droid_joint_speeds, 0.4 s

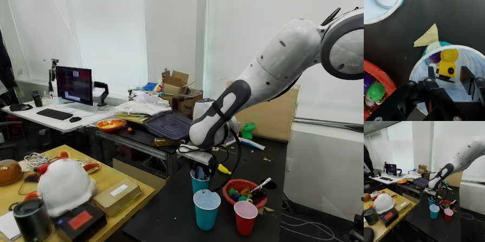R joints 17 66 -13 -80 19 145 71, 689 75 93, 0 1 -100, 97 23 0, 40. Camera 233 590 618, 70 -62 -36, -66 -75 1

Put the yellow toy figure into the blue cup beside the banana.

[0.08, -0.42, -0.08, -0.27, -0.02, -0.14, 0.00, 0.10]
